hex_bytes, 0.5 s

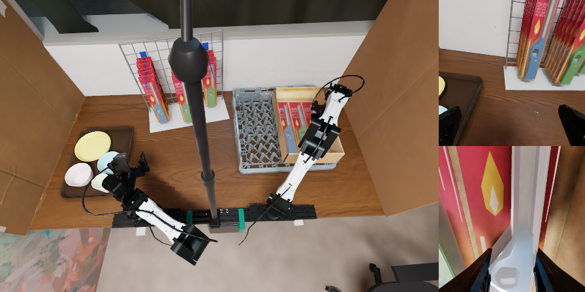R 477 854 576, 6 100 -2, 100 -6 0, 37. L -372 776 393, -10 13 99, 99 -12 11, 91. Camera 976, -1 87 49, 100 1 0

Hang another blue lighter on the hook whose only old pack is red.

7BC8164AF73592E814FFF800800800800800800000
